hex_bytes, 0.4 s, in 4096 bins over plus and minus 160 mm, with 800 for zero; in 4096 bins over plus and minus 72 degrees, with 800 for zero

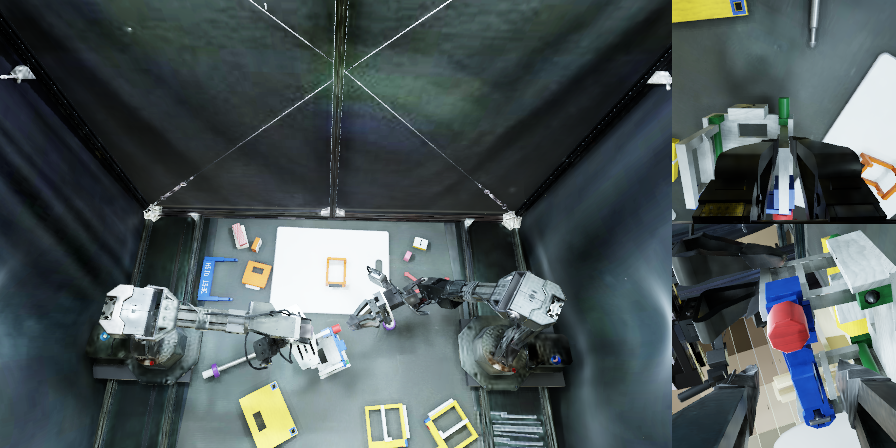R 69 1102 220, -90 18 -39, 25 96 -13, 34. L -43 1120 182, 8 100 4, -38 0 92, 9. Camera 1254, 2 91 42, 100 -3 0

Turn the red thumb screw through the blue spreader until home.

83D7FB81580880830376E800800800800800800FFF
